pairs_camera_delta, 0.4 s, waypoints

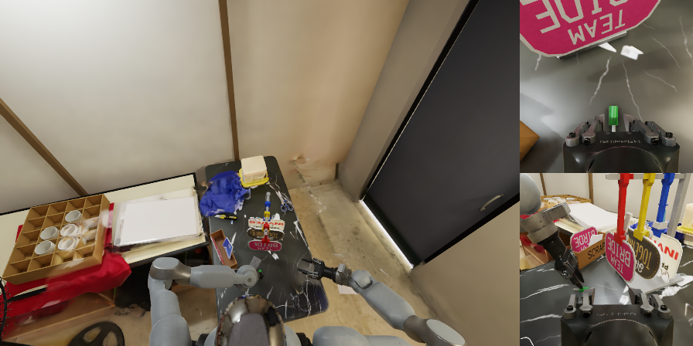R 212 472 1198, -81 -4 59, 47 -66 59, 53. L -5 563 1320, 19 32 93, 89 35 -30, 31. Camera 1398, 1 -66 -75

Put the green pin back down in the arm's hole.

R: position x=+0 y=+0 z=+0 rotation rx=+0.1 ry=+0.1 rz=+0.1 grip=+1 | L: position x=+3 y=+8 z=+23 rotation rx=-0.1 ry=+0.0 rz=+0.1 grip=+1
